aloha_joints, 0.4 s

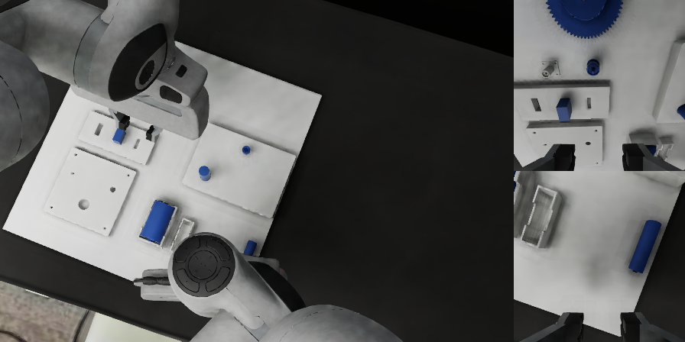R joints 4 19 31 -151 -30 163 93, 304 15 52, -5 -1 -100, 26 -97 0, 27. L joints 3 30 -9 -114 3 115 42, 500 195 89, -47 3 -88, -10 -99 2, 34. Camera 268 -56 1109, 21 6 -98, 28 -96 0
[0.044, 0.529, -0.156, -1.982, 0.061, 2.007, 0.740, 0.44, 0.063, 0.335, 0.533, -2.634, -0.531, 2.837, 1.615, 0.35]

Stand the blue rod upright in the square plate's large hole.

[-0.088, 0.457, -0.225, -2.103, 0.026, 2.168, 0.547, 0.46, 0.063, 0.335, 0.533, -2.634, -0.531, 2.837, 1.615, 0.36]
